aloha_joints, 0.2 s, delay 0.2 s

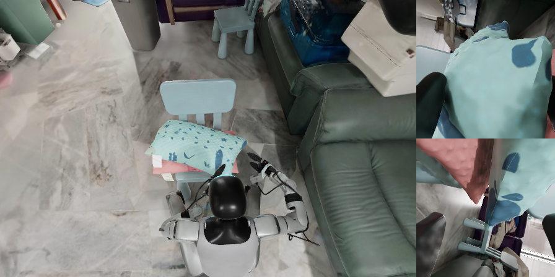R joints -26 -56 0 3 -42 -36 12, 345 -155 421, 74 63 -25, 12 23 96, 78. L joints -31 32 -54 -39 60 40 -12, 278 -21 445, 82 -56 -3, -15 -16 -98, 68. Camera -152 49 1418, 53 0 -85, -4 -100 -3
[-0.535, 0.559, -0.934, -0.676, 1.045, 0.696, -0.201, 0.87, -0.450, -0.975, 0.004, 0.060, -0.732, -0.629, 0.204, 1.00]

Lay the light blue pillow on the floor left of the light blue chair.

[-0.506, 0.599, -0.920, -0.704, 1.011, 0.670, -0.189, 0.37, -0.449, -0.979, -0.022, 0.027, -0.713, -0.608, 0.207, 1.00]
